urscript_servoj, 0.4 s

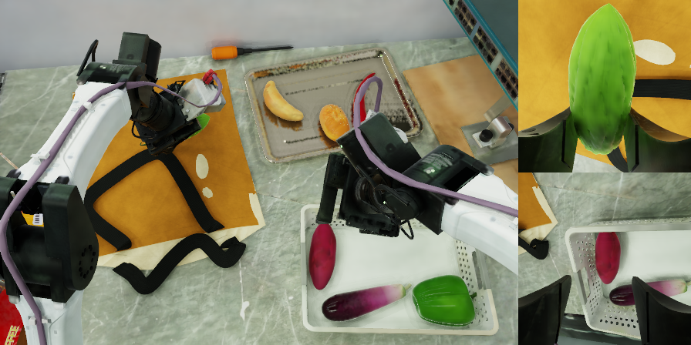R joints 33 88 70 -48 4 47, 278 -110 130, 38 15 -91, -22 -94 -25, 67. L joints -13 131 114 -54 12 56, 495 186 70, 28 -28 -92, -92 -36 -17, 41. Camera 21 38 804, 46 -3 -89, -8 -100 -1
servoj([0.5805, 1.5439, 1.2156, -0.8424, 0.0729, 0.8190]) # right
rq_move(59) # right
servoj([-0.2326, 2.2933, 1.9944, -0.9426, 0.2118, 0.9689]) # left
rq_move(134) # left

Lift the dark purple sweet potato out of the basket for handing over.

servoj([0.5854, 1.5632, 1.2011, -0.8744, 0.0874, 0.8290]) # right
rq_move(57) # right
servoj([-0.2337, 2.2987, 2.0059, -0.9617, 0.2192, 0.9721]) # left
rq_move(255) # left
